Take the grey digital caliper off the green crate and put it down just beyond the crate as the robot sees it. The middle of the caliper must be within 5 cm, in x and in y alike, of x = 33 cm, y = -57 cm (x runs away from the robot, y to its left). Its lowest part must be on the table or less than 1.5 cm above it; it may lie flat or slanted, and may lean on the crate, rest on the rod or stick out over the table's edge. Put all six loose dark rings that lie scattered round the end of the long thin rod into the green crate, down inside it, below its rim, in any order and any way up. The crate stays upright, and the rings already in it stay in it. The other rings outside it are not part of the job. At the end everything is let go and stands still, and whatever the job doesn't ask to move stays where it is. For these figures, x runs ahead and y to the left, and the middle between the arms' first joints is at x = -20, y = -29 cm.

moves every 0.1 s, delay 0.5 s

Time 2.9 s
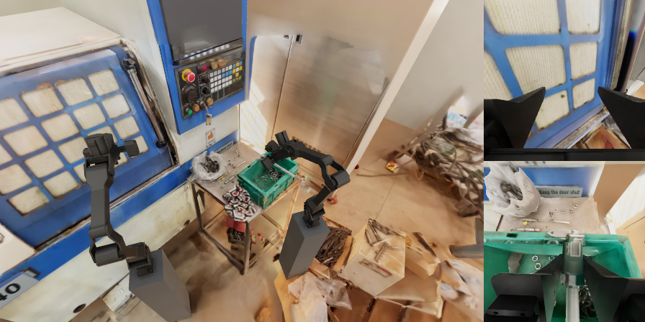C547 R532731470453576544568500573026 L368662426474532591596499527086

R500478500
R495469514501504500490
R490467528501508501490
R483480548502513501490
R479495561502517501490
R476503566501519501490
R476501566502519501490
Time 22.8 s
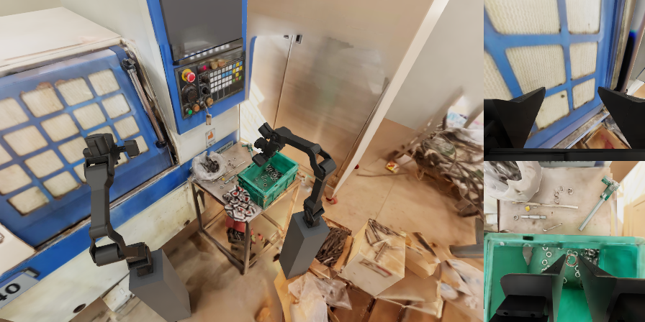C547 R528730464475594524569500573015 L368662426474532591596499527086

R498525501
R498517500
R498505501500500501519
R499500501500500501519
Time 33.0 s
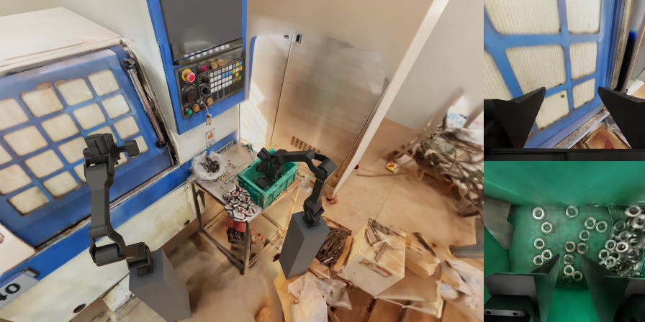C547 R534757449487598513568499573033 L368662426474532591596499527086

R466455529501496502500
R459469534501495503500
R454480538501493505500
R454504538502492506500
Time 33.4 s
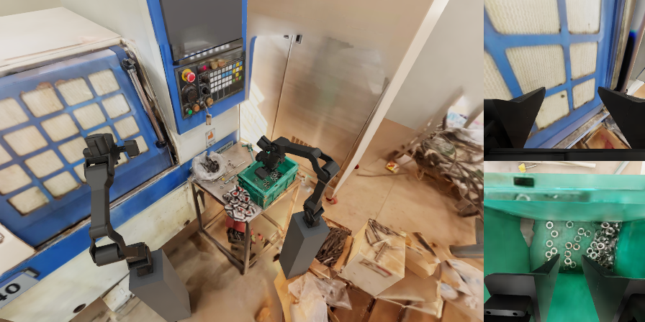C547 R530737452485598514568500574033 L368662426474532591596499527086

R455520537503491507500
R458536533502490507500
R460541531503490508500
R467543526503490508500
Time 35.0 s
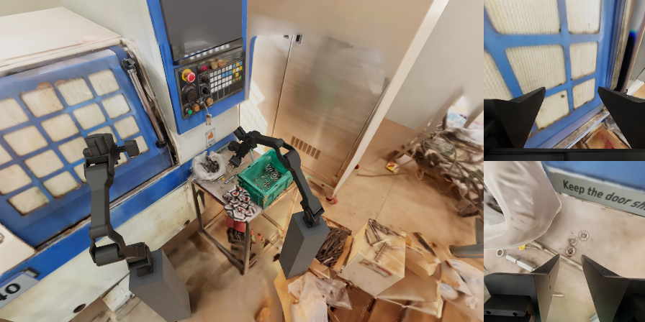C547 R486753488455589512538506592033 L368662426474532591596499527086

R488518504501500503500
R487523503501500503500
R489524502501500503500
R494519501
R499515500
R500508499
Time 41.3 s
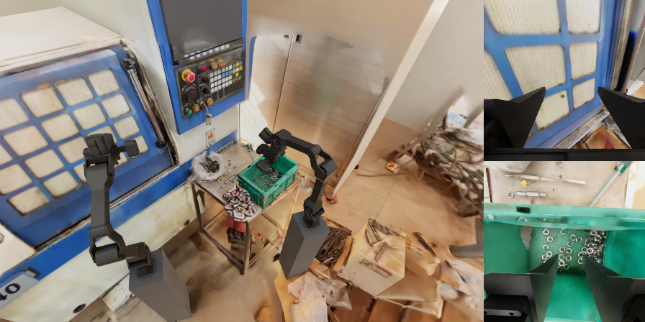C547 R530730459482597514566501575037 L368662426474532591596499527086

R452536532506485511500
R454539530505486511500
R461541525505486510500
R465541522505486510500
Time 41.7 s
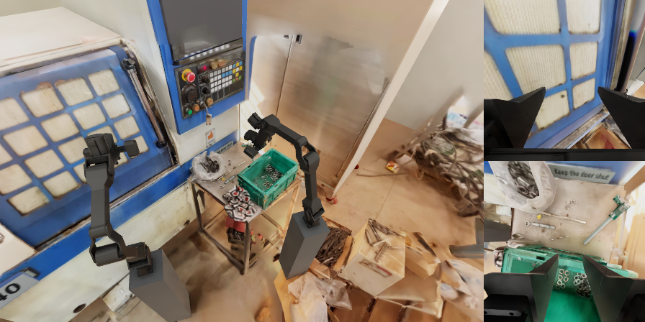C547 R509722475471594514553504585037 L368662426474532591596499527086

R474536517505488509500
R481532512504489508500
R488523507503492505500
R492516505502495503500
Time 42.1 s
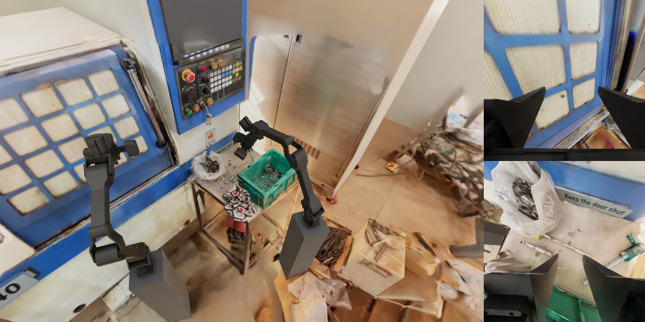C547 R491738487454588513535504594037 L368662426474532591596499527086

R497508502
R498502501
hold
hold
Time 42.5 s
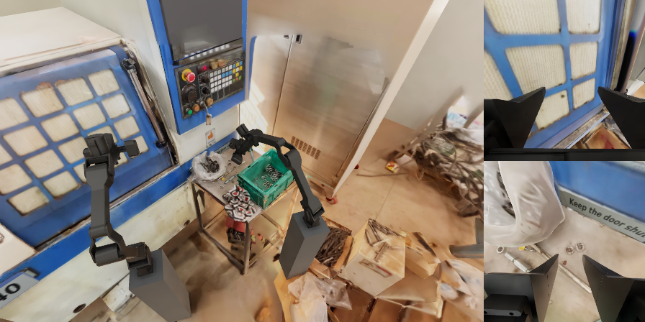C547 R483751492444582510521502598037 L368662426474532591596499527086

hold
hold
R500510499
R499520498499500501500
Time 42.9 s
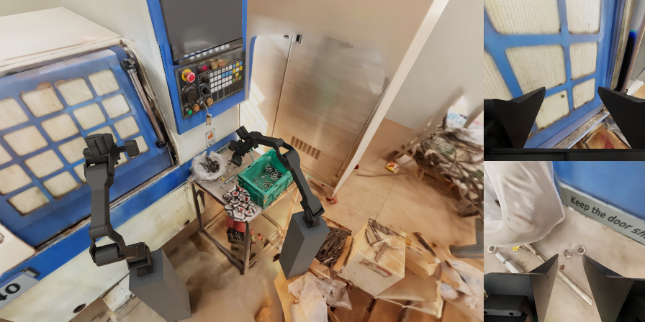C547 R482753493442581509518502598037 L368662426474532591596499527086

R500525499
R499523499
R496516500
R493510501
R490503502
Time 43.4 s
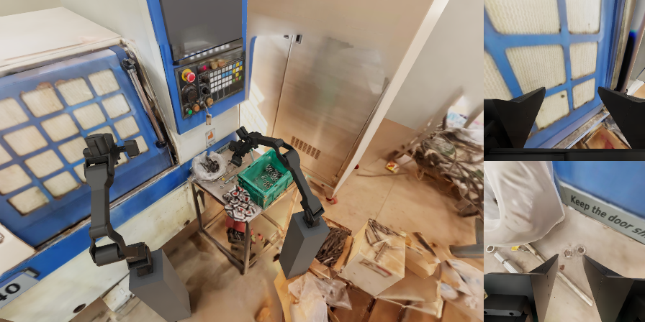C547 R482756493442581509518502598037 L368662426474532591596499527086

R489503502
R493503500
R498504499
R500504499500500500470
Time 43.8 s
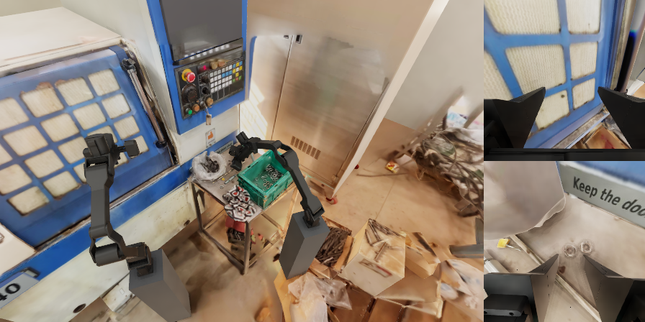C547 R481763492441580509518502598037 L368662426474532591596499527086

R500504499500500500470
R501503498499500499481
R501503498499500499493
R500502499499500500493
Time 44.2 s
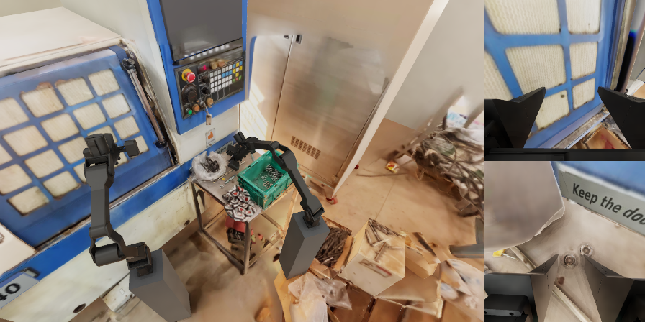C547 R478763493440580509518502598037 L368662426474532591596499527086

R501503499499500500493
hold
hold
hold
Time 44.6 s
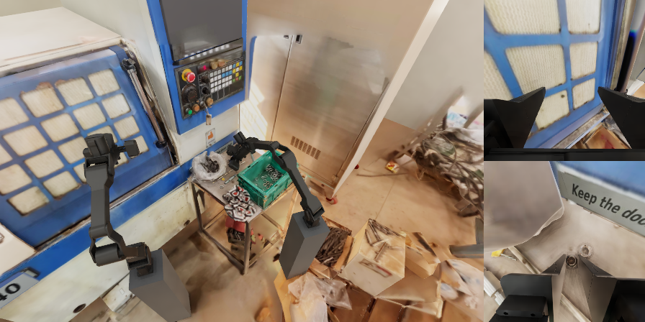C547 R478763493440579510518501598015 L368662426474532591596499527086

hold
hold
hold
hold
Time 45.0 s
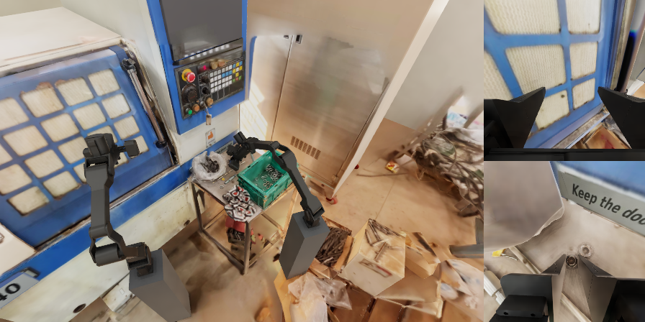C547 R478763493440579510518502598015 L368662426474532591596499527086

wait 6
R501492500
R501482499
R508461494499505497490
R514444492499509495490
R524438486498513493490
R530441481497514493490
R537450474497514493490
R542454471497514493490
R545459469497514492490
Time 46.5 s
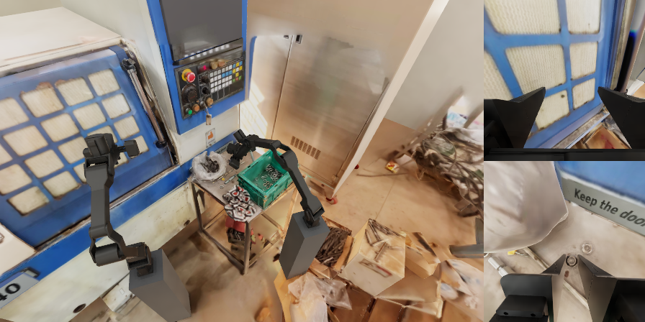C547 R480756491444582509522504598015 L368662426474532591596499527086

R546461468497514492490
R548476465497514493490
R551491462497513493490
R547516464498511494490
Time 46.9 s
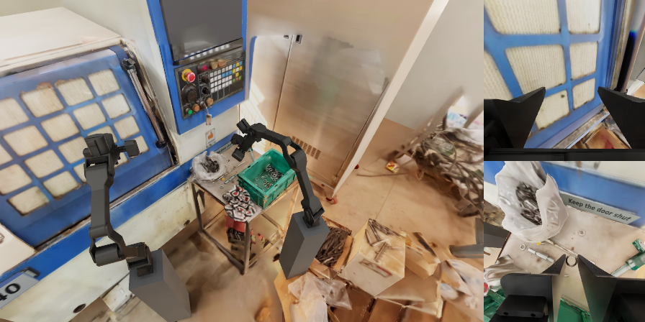C547 R492734482456588515540504592015 L368662426474532591596499527086

R543530467499509496490
R535543472500507498490
R529546477500505498490
R520546485500503498490
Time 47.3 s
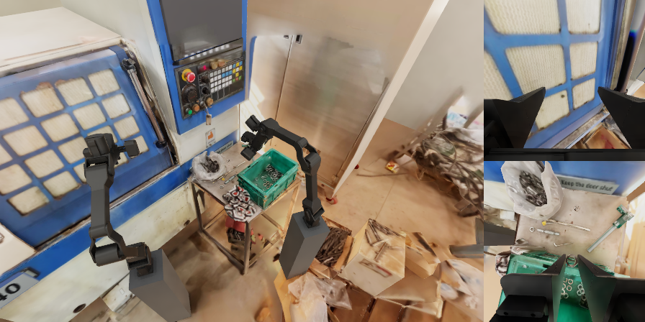C547 R513722466471594518559503581015 L368662426474532591596499527086

R512545491500502499490
R506540497
R502534500500501500490
R499523502
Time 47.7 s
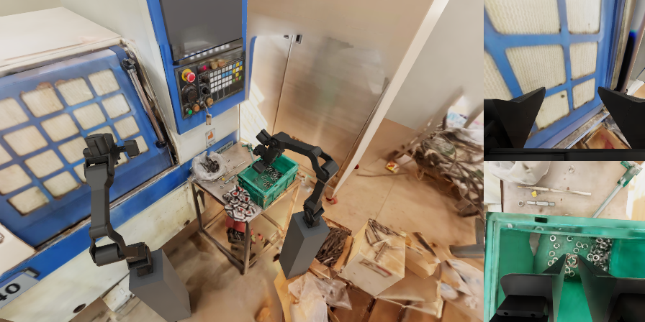C547 R527735455477596519566501575015 L368662426474532591596499527086

R499515502
R499506502501500501519
R499500501501500500519
R498497502501500500516
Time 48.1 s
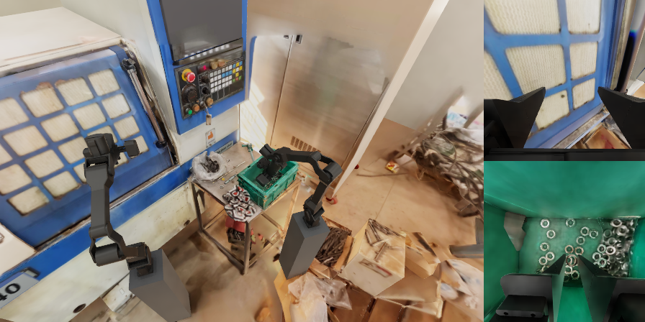C547 R532752451480596518568500574015 L368662426474532591596499527086

R499497502
R499498502
R499498502
R499498501
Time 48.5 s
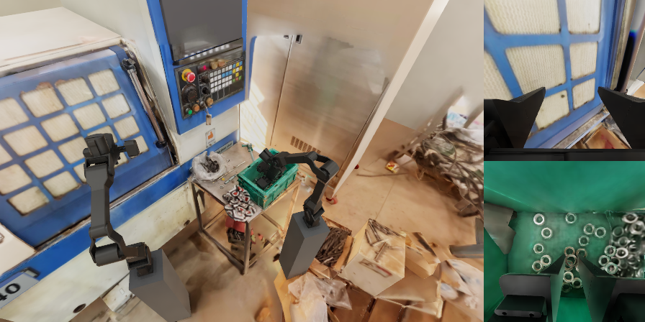C547 R532759451480596518568500573026 L368662426474532591596499527086

hold
hold
hold
hold
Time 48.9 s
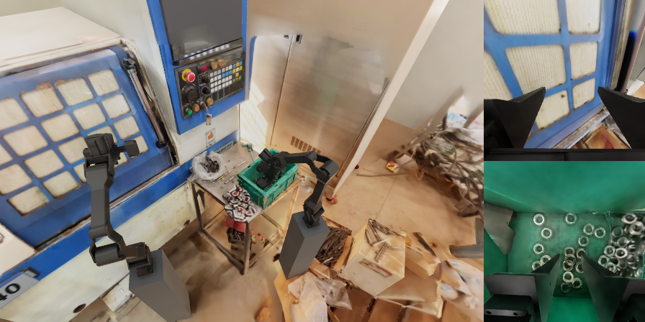C547 R532758451481596518568500573033 L368662426474532591596499527086

hold
R501489500
R501479500
R497458503501500502505
R493444506502499502505
R484439515502496503505
R476441522502494503500
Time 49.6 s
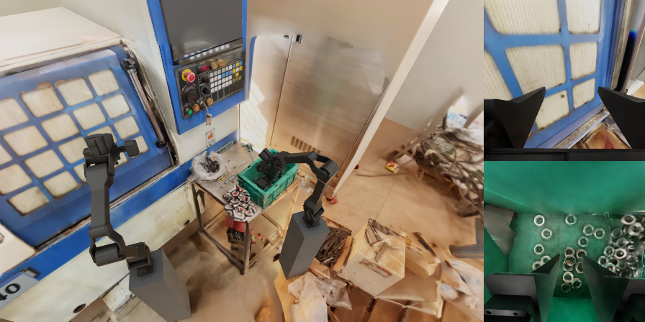C547 R532757451480596519568500573033 L368662426474532591596499527086

R468449529502492503500
R463455533502492503500
R456475540503489504500
R452491544505485506500
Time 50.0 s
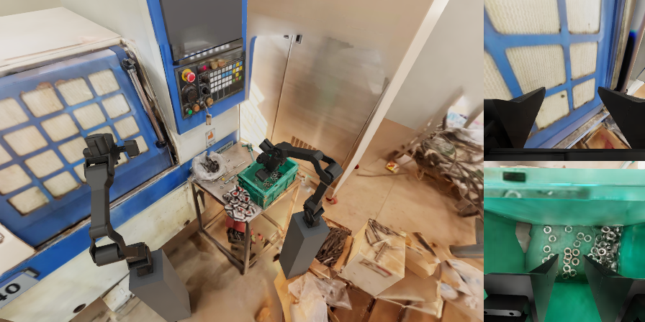C547 R530740453479596520568500574037 L368662426474532591596499527086

R452514543506483507500
R455528541506483507500
R457537539506484507500
R458538539506484507500
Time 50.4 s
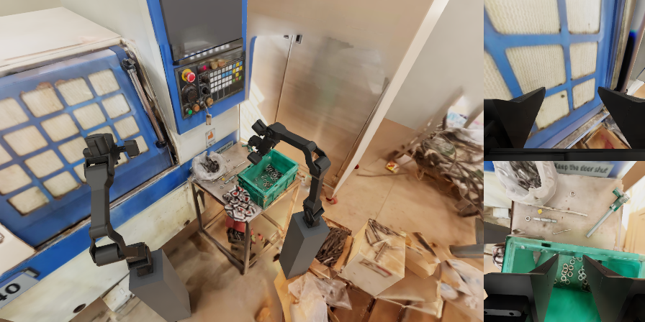C547 R516721466472594520559500581037 L368662426474532591596499527086

R462537534506484507500
R466538530506484507500
R474534522505486507500
R479529517504487506500
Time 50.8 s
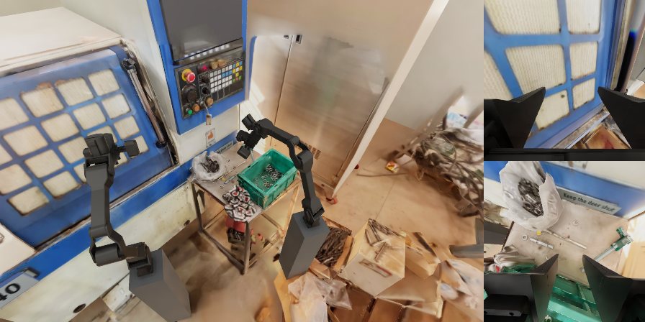C547 R498729483459589518540499592037 L368662426474532591596499527086

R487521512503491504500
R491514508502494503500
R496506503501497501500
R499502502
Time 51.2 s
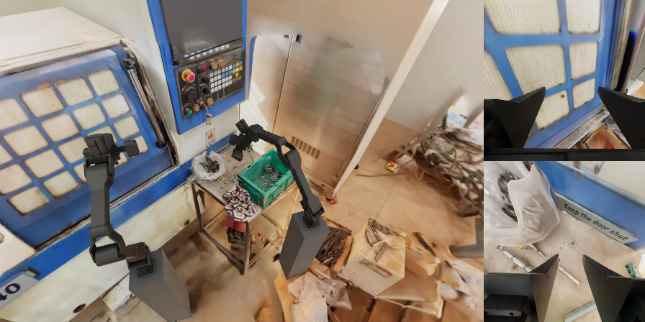C547 R484745496447584514519495598037 L368662426474532591596499527086

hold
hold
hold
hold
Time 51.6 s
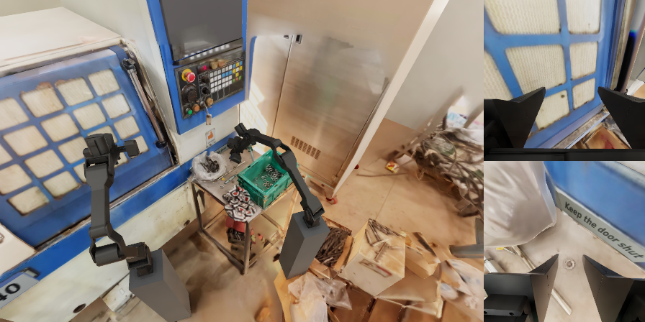C547 R479753500441580510508493599037 L368662426474532591596499527086

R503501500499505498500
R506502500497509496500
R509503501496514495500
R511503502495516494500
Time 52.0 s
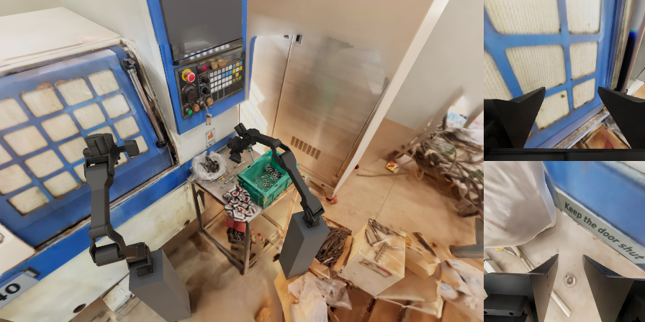C547 R479753500441580510508493599037 L368662426474532591596499527086

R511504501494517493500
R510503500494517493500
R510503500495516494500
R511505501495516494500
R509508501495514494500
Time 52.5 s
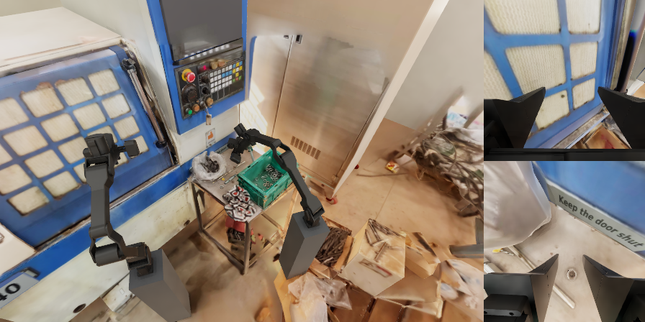C547 R482754500447584515521496598037 L368662426474532591596499527086

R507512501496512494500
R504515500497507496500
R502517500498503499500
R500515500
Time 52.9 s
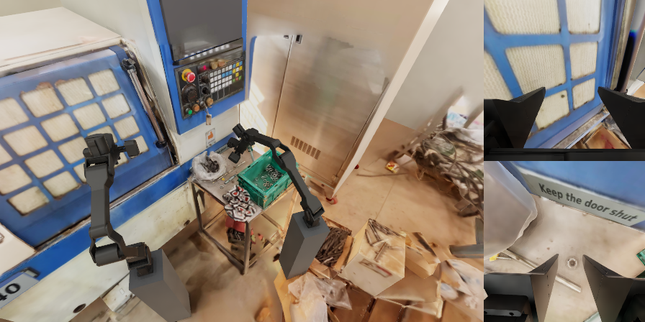C547 R486756500460590519542499591037 L368662426474532591596499527086

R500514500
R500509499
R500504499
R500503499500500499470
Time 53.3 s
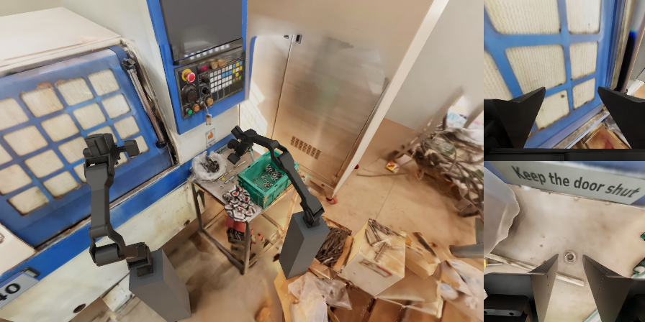C547 R489760500469593520554500584037 L368662426474532591596499527086

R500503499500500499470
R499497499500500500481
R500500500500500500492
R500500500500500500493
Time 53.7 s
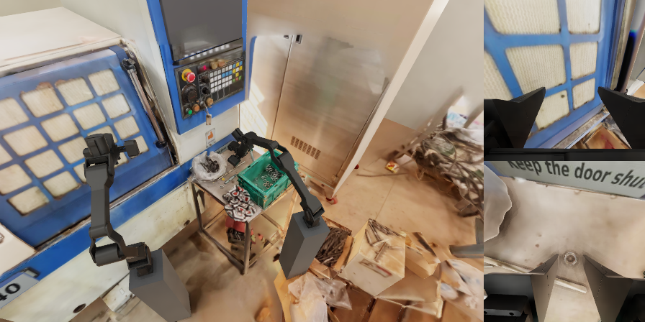C547 R489764501469593520555500584037 L368662426474532591596499527086

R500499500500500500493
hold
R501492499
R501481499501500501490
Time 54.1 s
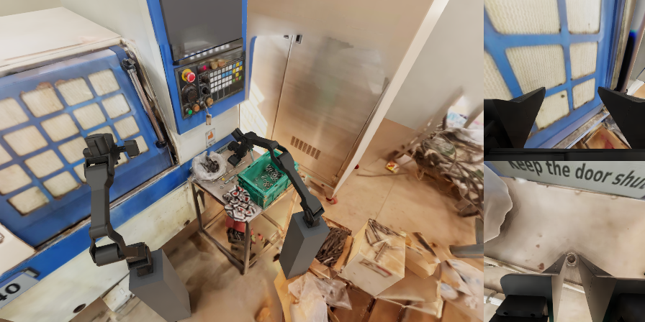C547 R489764500469593520554500584015 L368662426474532591596499527086

R506463493502501502490
R512450488502503502490
R520444481500504500490
R525446475499505499490
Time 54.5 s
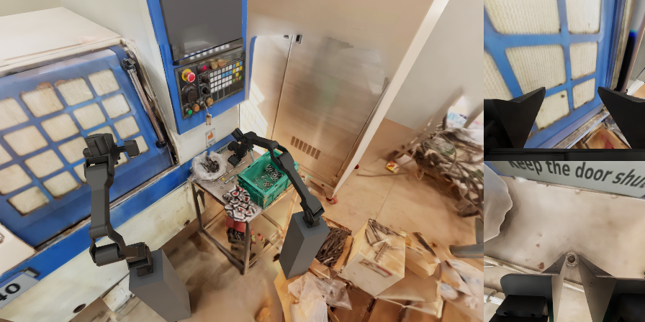C547 R489764500469593519555501584015 L368662426474532591596499527086

R532453469498505497490
R536458465497505496490
R538463462496504496490
R539466461496504497490
